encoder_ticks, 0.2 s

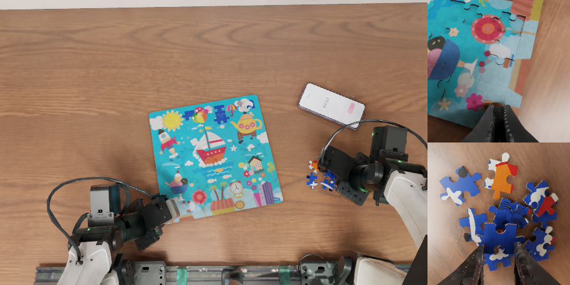R joints -11 79 32 -32 -9 -68, 226 -269 39, 22 11 -97, 83 -55 12, 25. L joints 2 55 4 -21 38 61, 138 157 20, 28 -60 -75, -90 -43 1, 0. Camera 27 30 890, 33 1 -95, 0 -100 -2
1924,2944,2407,1686,1945,1272,25,2073,2670,2097,1804,2483,2740,0

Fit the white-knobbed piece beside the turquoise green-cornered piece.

2043,2947,2453,1664,1955,1342,20,2075,2674,2089,1790,2454,2748,0
